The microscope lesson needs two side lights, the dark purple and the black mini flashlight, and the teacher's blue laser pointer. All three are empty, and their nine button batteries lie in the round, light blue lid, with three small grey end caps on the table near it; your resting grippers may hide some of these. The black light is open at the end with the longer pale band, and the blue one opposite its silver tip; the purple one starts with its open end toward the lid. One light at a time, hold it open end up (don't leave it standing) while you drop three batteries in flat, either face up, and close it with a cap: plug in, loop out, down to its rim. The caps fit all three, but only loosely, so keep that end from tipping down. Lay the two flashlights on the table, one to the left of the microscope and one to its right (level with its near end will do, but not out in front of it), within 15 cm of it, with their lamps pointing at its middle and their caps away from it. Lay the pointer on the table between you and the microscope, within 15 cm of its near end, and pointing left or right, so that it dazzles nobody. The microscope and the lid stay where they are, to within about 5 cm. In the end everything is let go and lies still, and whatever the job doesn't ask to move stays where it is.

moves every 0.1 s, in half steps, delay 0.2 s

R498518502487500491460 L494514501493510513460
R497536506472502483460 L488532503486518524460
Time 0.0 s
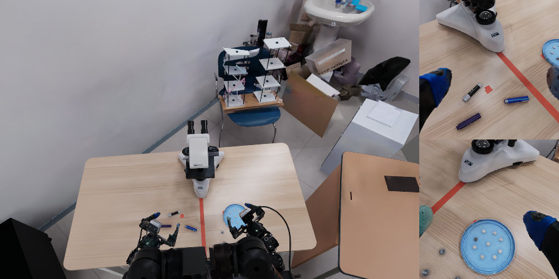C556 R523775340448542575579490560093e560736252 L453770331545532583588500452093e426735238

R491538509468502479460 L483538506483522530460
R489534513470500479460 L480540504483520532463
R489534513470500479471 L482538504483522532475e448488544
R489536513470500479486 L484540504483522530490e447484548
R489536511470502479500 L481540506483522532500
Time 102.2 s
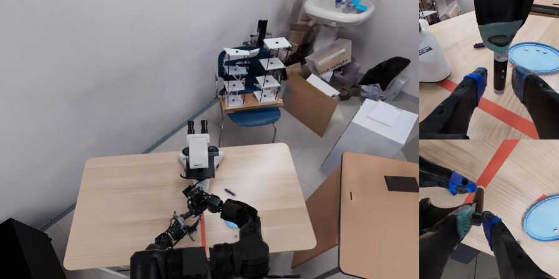C556 R482796345500600499579501561012e532740321 L483803345580501560560501420024e437756285

L474500483494498503505
L450498465489498507505
L439498460487498509500
R500500502505504508490 L465490478479494496500
R498500504511508513490 L487484493472488483500
R498500502516514520490 L498482498470484479500
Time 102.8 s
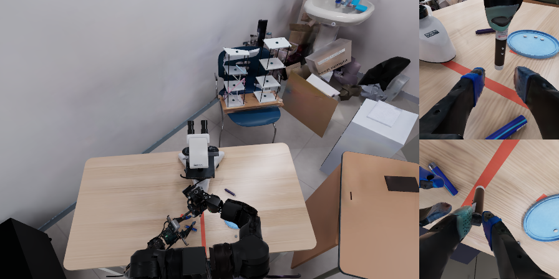C556 R482796346499600500579501561012e533741320 L475803340579509561562496421029e430755277

R496500500521518528490 L494482499470484481500
R498500500521520530490 L492480501468484483500
R498500500521520528490 L494478505468486483500e477484476
R496498500523518530490 L496474504470486481500e474482483
R496498500523518530490 L498478502470488483500
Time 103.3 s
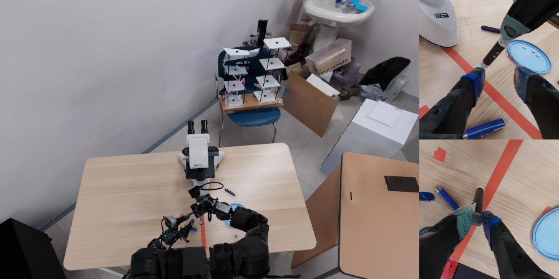C556 R482796348481596518586508550012e542745313 L474799341571515569569465437029e427753268

R500500500521520528490 L500478500468486483500
R498498502521520528490e510530424 L496478504468484483500
R500500500521520528490e503530417 L495476507470484483500
R500502498519520530490 L497476506470486483500
R494500499519518530490 L495478507468486483500
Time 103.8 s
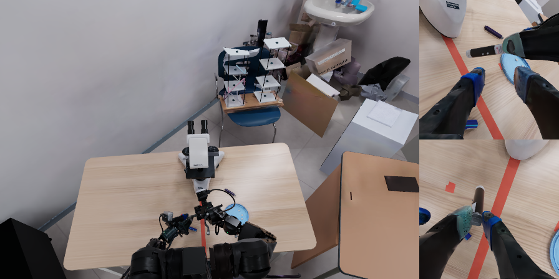C556 R482795350464583543590520538012e548750299 L473794342565525572568438460029e424750263

R496498500519520530490 L495480507470484483500
R498500500519520530490 L497482506470484483500
R500504500519520528490e481510438 L501486506468484483500
R502506500517516522490e478508448 L501488508468484483500
R502508498512514519490 L501490510468484481500
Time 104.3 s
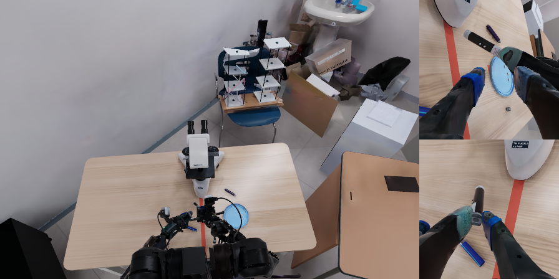C556 R481793352453560565588537530012e548754284 L473790344559536572560421490029e423749261

R504506500505508510490 L505494511470484481500e543522491
R500506498 L507494513470484481500e555528492
L508496515470480479500
L507504513468482481500
L514506517468484481500
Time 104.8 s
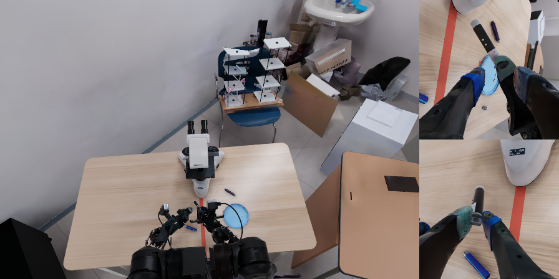C556 R482794352453550572586543527012e545755278 L473789346556548568547414522029e430753260

L512504519472484483500e556522516
L505504513483490488500e553518508
L503506510485490490500
L501510510481488490500
L509510511478488486500
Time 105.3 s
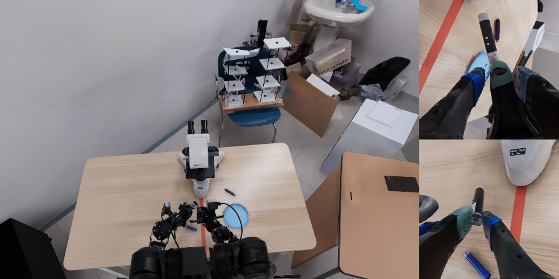C556 R482794352452550572586543526012e545755278 L476791348555556562532417547029e440757263

L507504507487492491500e541508512
L505504508487494493500e545508511
L505506508485490490500
L501504506491494493500
hold
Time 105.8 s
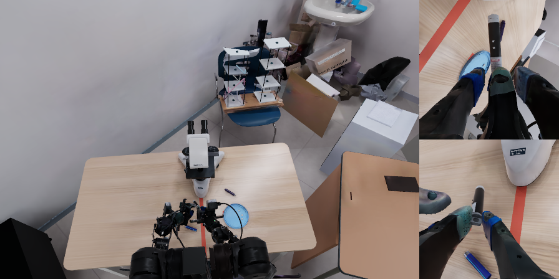C556 R482794352452550572586544526012e545755277 L477792350555560557522423560029e447758266

hold
hold
L503510510
L506516515
L506516517
L506514515e526502515
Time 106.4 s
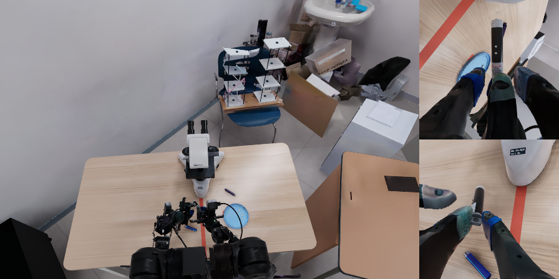C556 R482794352452550572586544526012e545755277 L477794351556561557519424563029e448759268

L505512513e528502513
L509506511
L505508510
L507508511
L507508509
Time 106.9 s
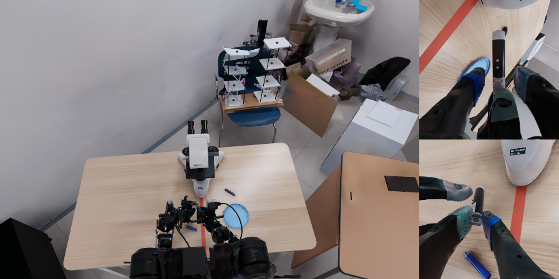C556 R482794352452550572586544526012e545755277 L479797354556561557519424563029e452759271

L505504506500500502471
L502502502500500502471
L500500502500500500483
L502500502500500500489
L500500502500500500489
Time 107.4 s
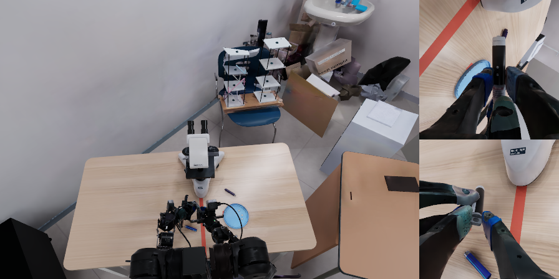C556 R482794352452550572586544526012e545755277 L479798355555561557519424563012e453759272

L502500502500500500489
L500498502
hold
hold
hold
R500498498500500500514
R500498498500500500506
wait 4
